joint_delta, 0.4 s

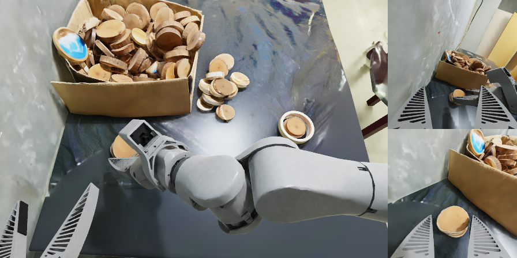R joints -13 -29 -84 -110 87 -38 -42, 503 171 50, 48 51 -71, 74 -67 2, 86. L joints 140 -17 -10 -167 -18 30 -12, 363 252 188, 94 -2 -34, 9 -94 32, 119. Camera 288 65 592, 43 -8 -90, -7 -100 6

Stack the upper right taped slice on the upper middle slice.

R524422547363609463416501 L500500500500500500500499
